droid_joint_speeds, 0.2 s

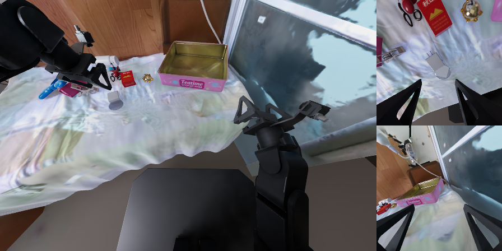R joints 18 0 10 -143 -9 -15 31, 432 -175 96, 100 2 2, 3 -95 -32, 99. L joints 75 -67 -72 118 81 41 -87, 506 327 97, 21 -2 -98, -13 -99 0, 69. Torso joints 286. Base. Camera 216 24 332, 51 1 -86, 1 -100 0

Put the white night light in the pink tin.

[0.00, 0.00, 0.00, -0.01, 0.00, 0.00, 0.00, 0.01, 0.00, 0.00, 0.00, 0.00, 0.00, 0.00, 0.00, 0.32, 0.014, 0.000, 0.000, 0.00]
